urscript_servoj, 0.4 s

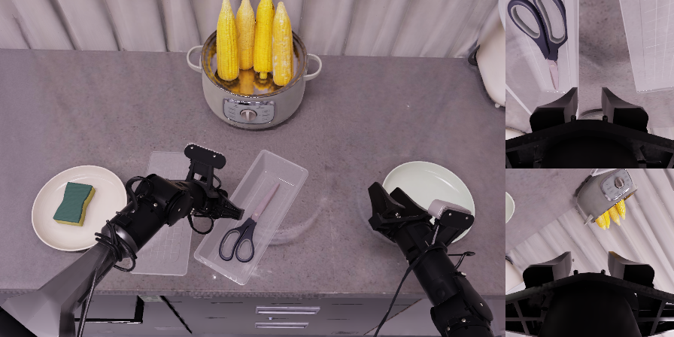R joints -4 61 -29 -55 -26 85, 337 -245 196, 94 27 -19, -12 81 57, 52. L joints -32 101 -79 -1 44 -8, 375 61 94, 42 -27 -87, 42 90 -7, 30. Camera 16 -8 856, 49 -1 -87, 0 -100 1
servoj([-0.0714, 1.0623, -0.5089, -0.9614, -0.4524, 1.4748]) # right
rq_move(99) # right
servoj([-0.5568, 1.7635, -1.3846, -0.0220, 0.7693, -0.1347]) # left
rq_move(166) # left

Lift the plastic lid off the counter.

servoj([-0.4495, 1.6306, -1.1936, 0.0680, 0.7428, -0.2430]) # left
rq_move(182) # left
